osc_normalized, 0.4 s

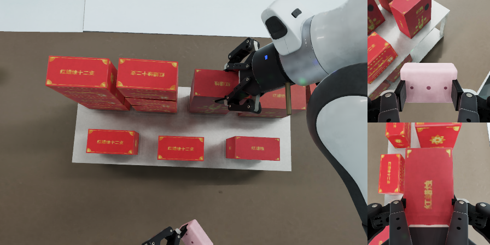R 612 -78 397, -4 51 -86, 100 -4 -6, 53. L 302 -22 377, 38 -49 -79, -79 -61 0, 54. Camera 473 13 876, 14 -3 -99, 1 -100 3

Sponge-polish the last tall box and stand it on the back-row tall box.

[0.001, 0.000, 0.001, 0.000, 0.000, 0.000, 0.70, 0.001, -0.002, 0.002, 0.000, 0.000, 0.000, 0.68]
